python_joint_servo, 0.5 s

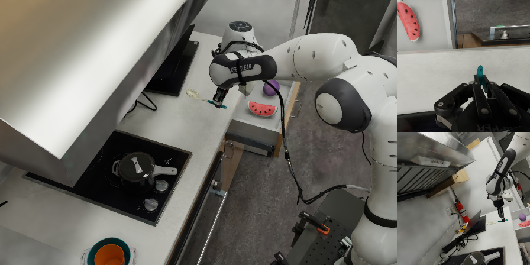R joints -20 27 1 -100 6 134 -37, 662 -213 269, 15 4 -99, -24 97 0, 13. Camera 113 606 1243, 40 -51 -76, -79 -62 0
arm.servo_j([-0.353, 0.471, 0.021, -1.745, 0.106, 2.347, -0.641])
arm.gripper.move(0.013)

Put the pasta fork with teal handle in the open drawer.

arm.servo_j([-0.372, 0.394, 0.027, -1.620, 0.087, 2.087, -0.749])
arm.gripper.move(0.000)
